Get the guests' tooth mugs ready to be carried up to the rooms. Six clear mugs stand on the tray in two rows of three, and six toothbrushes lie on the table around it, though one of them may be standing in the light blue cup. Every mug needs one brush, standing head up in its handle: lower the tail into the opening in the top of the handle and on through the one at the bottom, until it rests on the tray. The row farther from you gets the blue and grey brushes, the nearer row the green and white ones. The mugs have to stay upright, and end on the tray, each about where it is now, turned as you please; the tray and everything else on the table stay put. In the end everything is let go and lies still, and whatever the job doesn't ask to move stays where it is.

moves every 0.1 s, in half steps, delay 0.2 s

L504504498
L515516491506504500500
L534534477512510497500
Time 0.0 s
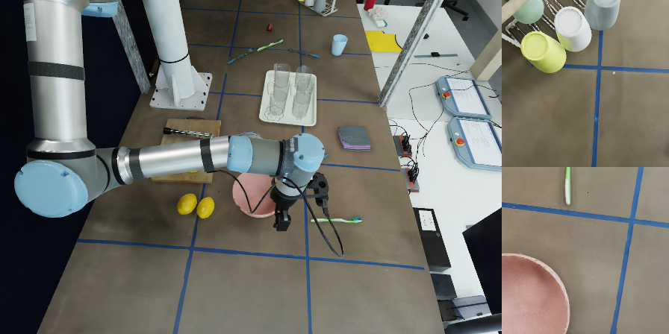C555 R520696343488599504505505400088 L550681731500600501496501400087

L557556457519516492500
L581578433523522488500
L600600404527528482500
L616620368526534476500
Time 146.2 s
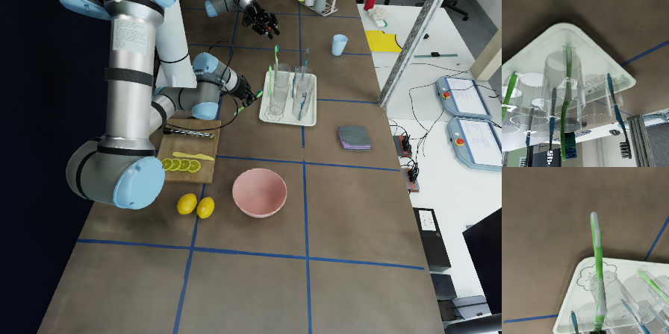C555 R510700475556571543472468590006 L532697574564547439572493569042

R580414574503476413495
R567422555502484424495
R551434538501490438495
R536452525500494456495
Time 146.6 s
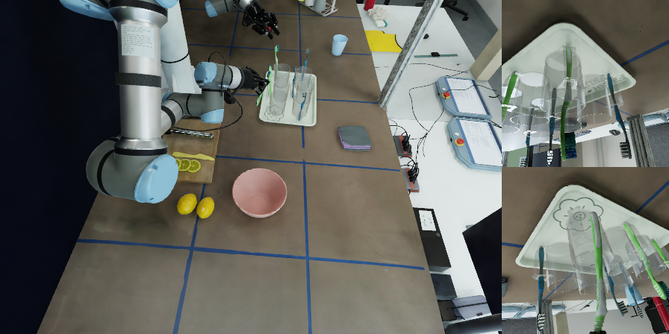C555 R522689486571546553449481584006 L532697574564547439572493569042

R521470514500498472495
R513484509499500484495
R506492505499500492495
R502498504
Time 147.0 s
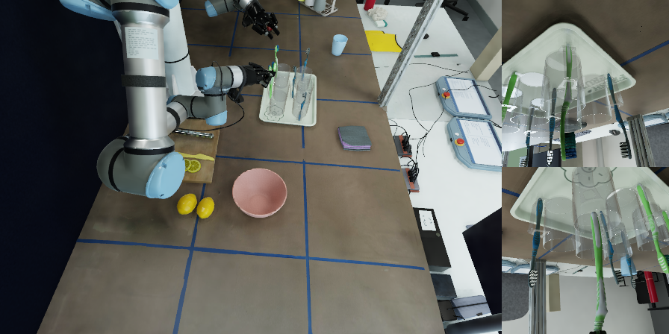C555 R526684489577532555445491583006 L532697574564547439572493569042

hold
hold
hold
hold
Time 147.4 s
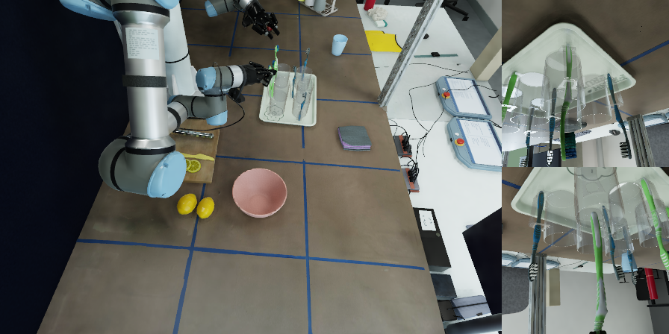C555 R526683489578531555445492583006 L532697574564547439572493569042

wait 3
R500512498
R500524498
R498534498
R498532500
R500536500
R500538500
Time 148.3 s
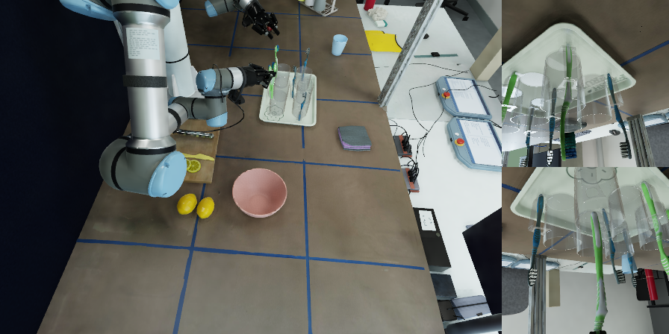C555 R526686489578531555445492583006 L532697574564547439572493569042

R500542500
R500546500
R502548502
R502550502
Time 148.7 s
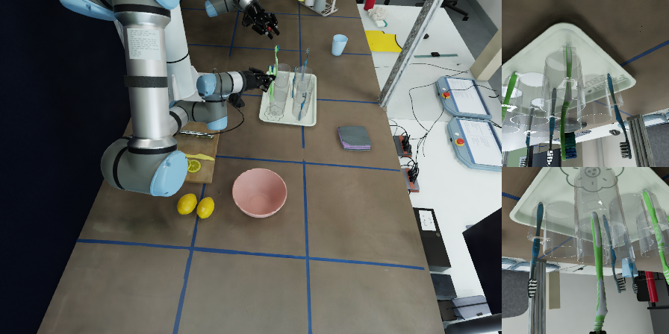C555 R526691489578531555445492583006 L532697574564547439572493569042

R502550502
R502550502
R500540500
R500538500
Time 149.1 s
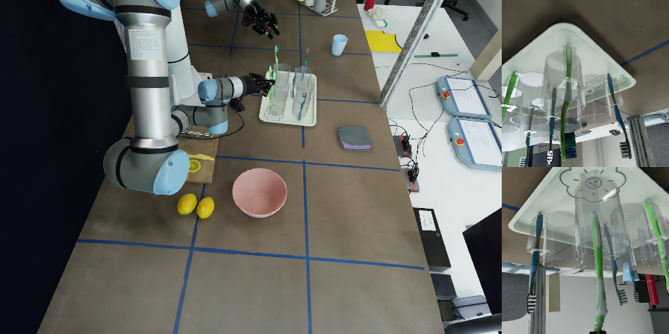C555 R526697490578531555445492583006 L532697574564547439572493569042

R500536500
R500534500
R502534500
R502532500
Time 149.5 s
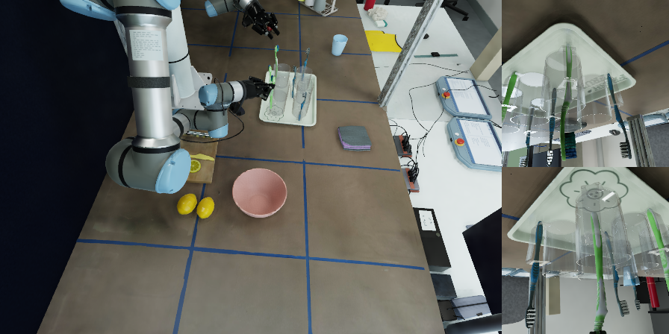C555 R526702490578531555445492583006 L532697574564547439572493569042

R502530500
R500526500
R500524502
R500520502
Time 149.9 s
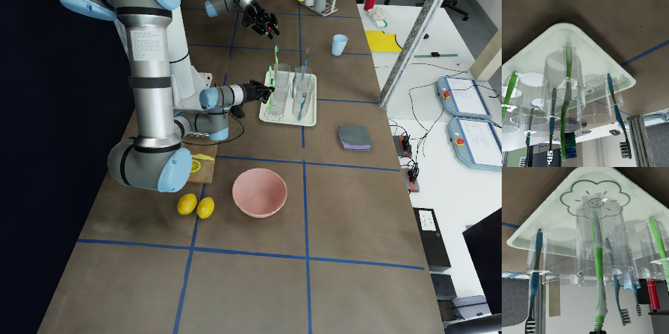C555 R526705490578531555445492583006 L532697574564547439572493569042

R500518502
R500518500
R500516500
R500514500
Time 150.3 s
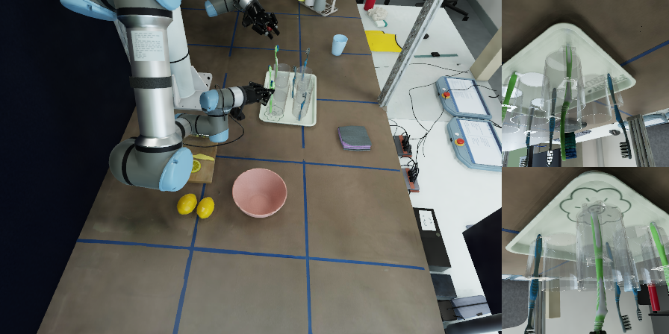C555 R526708490578531555445492583006 L532697574564547439572493569042

R502512500
R502512500
R502510500
R500510500
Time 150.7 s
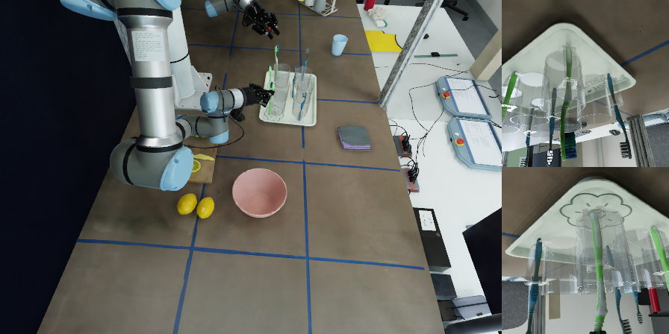C555 R526710490578531555445492583006 L532697574564547439572493569042

R500508500
R500508500
R500508500
R500508500
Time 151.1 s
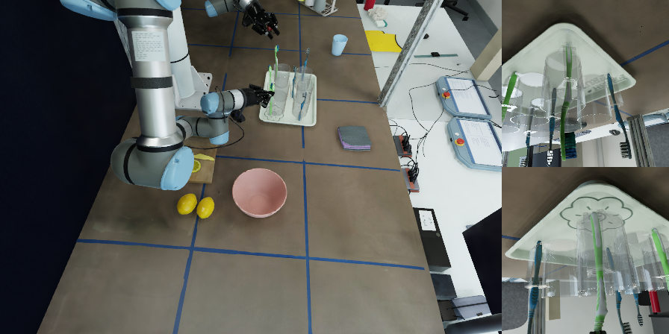C555 R526711490578531555445492583006 L532697574564547439572493569042

R500508500
R500508500
R500508500
R500508500
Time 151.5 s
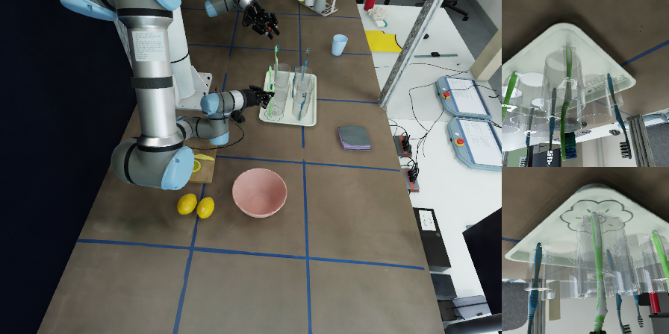C555 R526712490578531555445492583006 L532697574564547439572493569042

R500506500
R502504500
hold
hold
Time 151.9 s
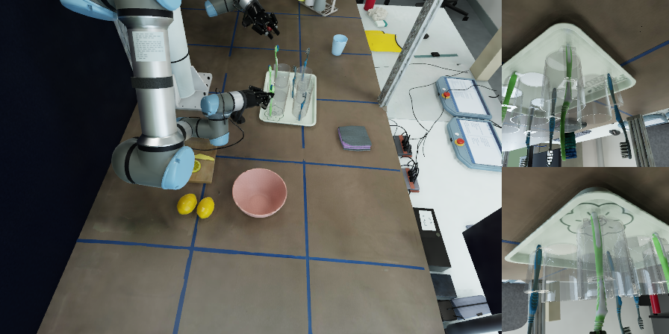C555 R526713490578531555445492583006 L532697574564547439572493569042

hold
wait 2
R500498500500500498537
R498498498500500498537
R498498498500500500537
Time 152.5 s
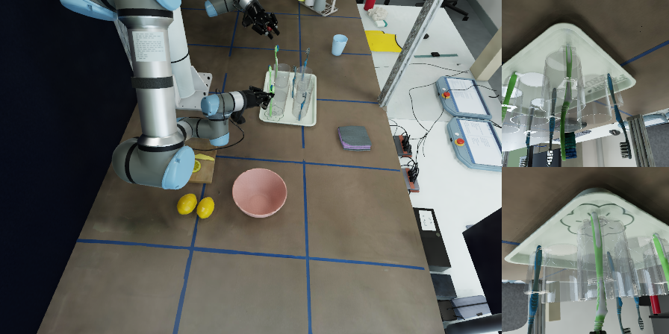C555 R527713490578531555445492583006 L532697574564547439572493569042

R498498498500500500537
R479480486500500500523
R462460475500500500508
R445442462
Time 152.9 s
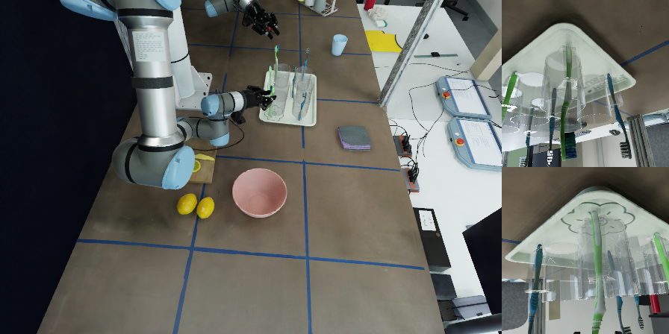C555 R527712490578531555445492583043 L532697574564547439572493569042

R434430455
R419414444
R406400435
R424418448
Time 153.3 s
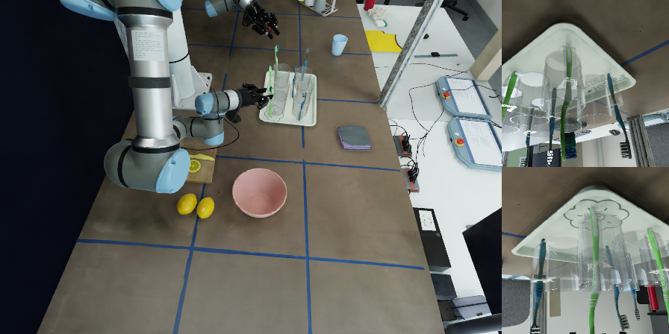C555 R520705485578531555445492583043 L532697574564547439572493569042

R445442462
R468466479
R483482489
R492492495
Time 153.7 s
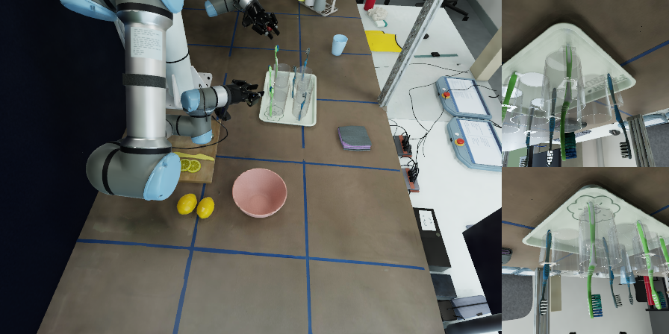C555 R512696479578531555445492583043 L532697574564547439572493569042

R496496498
hold
hold
hold
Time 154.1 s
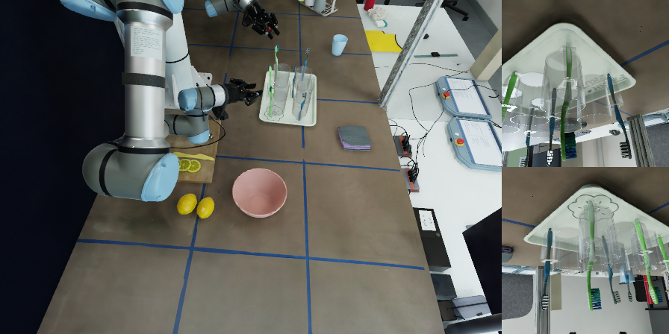C555 R510695479578531555445492583043 L532697574564547439572493569042

hold
hold
hold
hold
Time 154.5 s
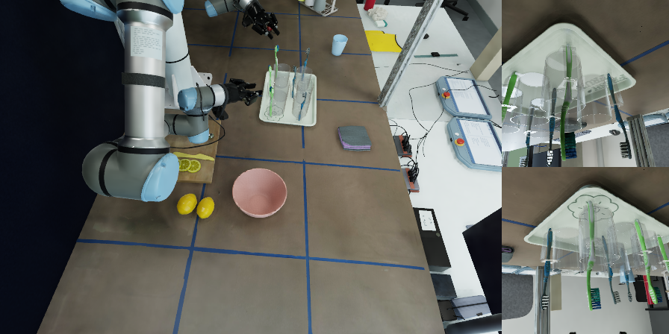C555 R510695479578531555445492583043 L532697574564547439572493569042

hold
hold
hold
hold
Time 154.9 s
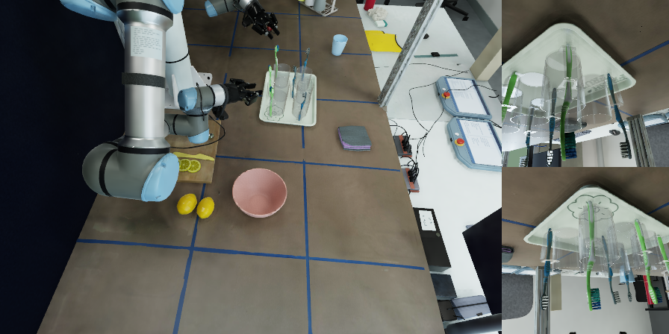C555 R510695479578531555445492583043 L532697574564547439572493569042

hold
hold
hold
hold
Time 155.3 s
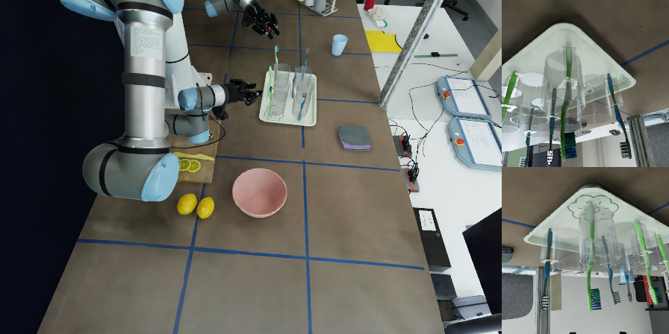C555 R511695479578531555445492583043 L532697574564547439572493569042

done
